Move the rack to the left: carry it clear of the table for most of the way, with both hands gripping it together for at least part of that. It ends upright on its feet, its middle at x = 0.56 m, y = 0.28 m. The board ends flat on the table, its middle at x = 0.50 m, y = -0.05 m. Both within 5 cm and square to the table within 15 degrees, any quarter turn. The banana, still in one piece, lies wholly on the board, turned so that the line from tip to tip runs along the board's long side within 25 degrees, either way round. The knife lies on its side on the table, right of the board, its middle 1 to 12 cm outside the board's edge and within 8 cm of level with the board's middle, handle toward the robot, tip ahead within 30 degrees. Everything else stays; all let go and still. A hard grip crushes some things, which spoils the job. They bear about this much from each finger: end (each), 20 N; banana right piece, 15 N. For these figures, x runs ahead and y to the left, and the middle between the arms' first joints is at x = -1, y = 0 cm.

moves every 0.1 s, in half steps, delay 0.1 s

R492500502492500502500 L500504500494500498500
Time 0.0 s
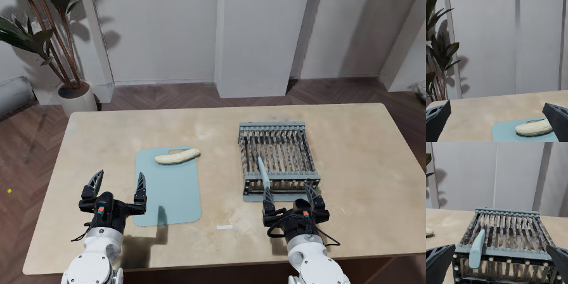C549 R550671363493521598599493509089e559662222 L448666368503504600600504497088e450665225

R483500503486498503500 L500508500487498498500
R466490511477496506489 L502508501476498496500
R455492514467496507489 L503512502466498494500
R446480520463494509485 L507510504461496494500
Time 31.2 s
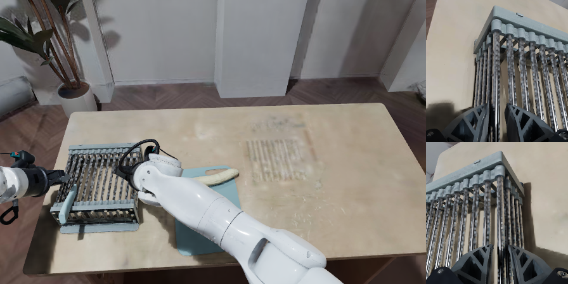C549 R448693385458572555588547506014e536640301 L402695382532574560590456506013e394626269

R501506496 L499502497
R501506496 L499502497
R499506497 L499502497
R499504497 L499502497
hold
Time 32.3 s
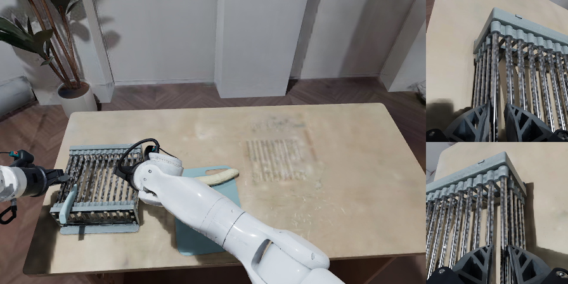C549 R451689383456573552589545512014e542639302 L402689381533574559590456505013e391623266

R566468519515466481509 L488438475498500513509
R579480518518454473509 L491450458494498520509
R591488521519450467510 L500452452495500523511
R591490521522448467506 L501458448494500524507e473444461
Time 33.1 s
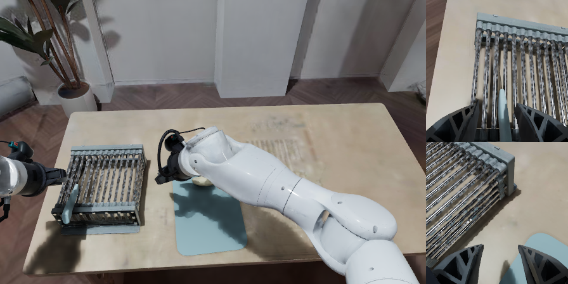C549 R478689384452581533558501582038e566622312 L409673363511585552598483507038e384609255

R601516532522448467508 L516494458494500524510
R599516531521446464506 L517498459492500523507
R598514533523446465505 L514498468494500520507
R596514532522446467500 L513496477497500515505
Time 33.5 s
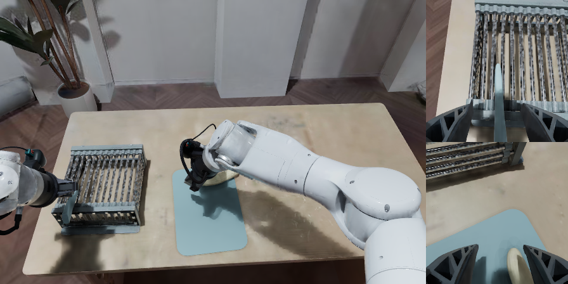C549 R493693387458587526521481596045e570611315 L414673356500588547600496507047e384607254

R591514529520452470500 L504496491500498507500
R581510527518456473500 L496498499
R562506522513468480500 L488498504
R546500521510480485500 L488498504
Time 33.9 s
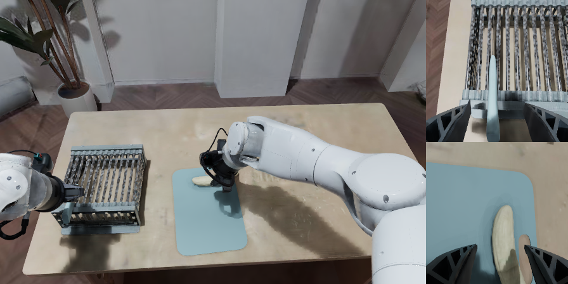C549 R507697389466591523484470594046e571605316 L415673354498588547600498506049e384607254

R526496515507492493500 L488498504
R515494514 L488498504
R510494511 L489498502
R510494511 L493500500
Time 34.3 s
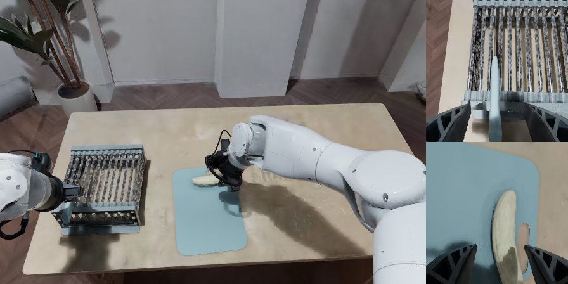C549 R509697390468592524479469593046e572604316 L415673355498588547600499507049e384607254

R510492511 L494500501
R510492511
R504494508
R501498506
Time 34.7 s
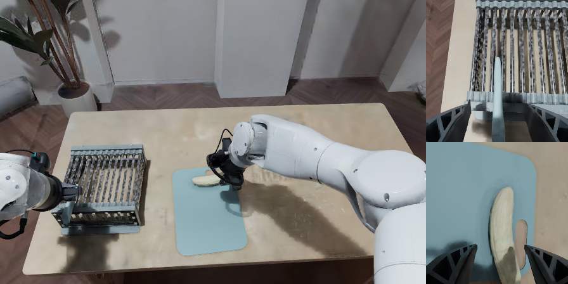C549 R510696391468592525479468592046e572603316 L414673355497588547600499508049e384607254

R502498504
hold
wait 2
R494518506 L499514509
R491536511500498500500 L500526519500502500500
